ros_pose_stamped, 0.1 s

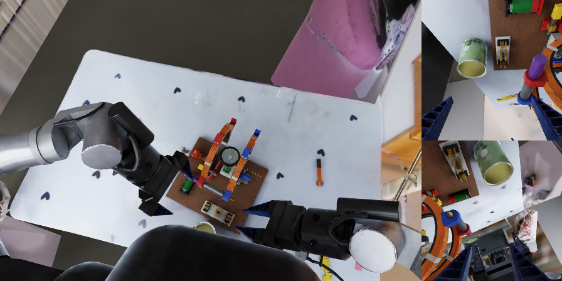R 219 -72 239, -1 73 -68, -91 28 31, 46. L 248 95 208, -13 -43 -89, 96 -29 0, 98. Camera 140 -12 915, 36 8 -93, 23 -97 0
right_pose: {position: {x: 0.2193, y: -0.0723, z: 0.2390}, orientation: {x: -0.498, y: 0.771, z: 0.337, w: 0.211}}
right_gripper: {position: 0.0460}
left_pose: {position: {x: 0.2481, y: 0.0945, z: 0.2076}, orientation: {x: 0.781, y: 0.580, z: -0.186, w: 0.137}}
left_gripper: {position: 0.0984}

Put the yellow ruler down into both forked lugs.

right_pose: {position: {x: 0.2230, y: -0.1086, z: 0.2311}, orientation: {x: -0.424, y: 0.793, z: 0.364, w: 0.244}}
right_gripper: {position: 0.0463}
left_pose: {position: {x: 0.2266, y: 0.0923, z: 0.2077}, orientation: {x: 0.786, y: 0.574, z: -0.187, w: 0.136}}
left_gripper: {position: 0.0993}
